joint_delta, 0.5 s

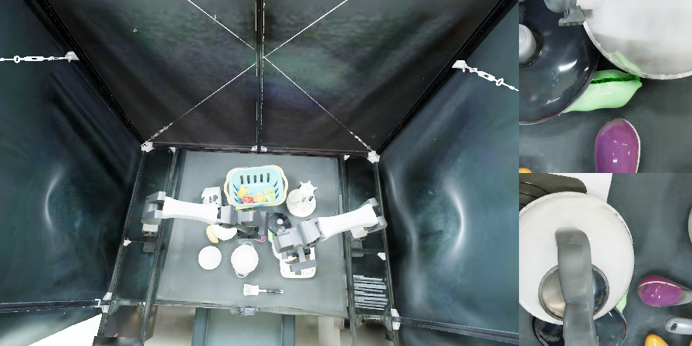R joints 15 96 100 -84 3 -86, -46 -134 210, 1 16 -99, -23 96 15, 56. L joints 1 111 91 -42 2 2, -13 17 98, -4 -48 -88, -100 7 0, 47. Camera -268 -30 1331, 39 1 -92, 2 -100 0

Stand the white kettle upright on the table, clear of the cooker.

R506496480497510487499 L498526506482507512501
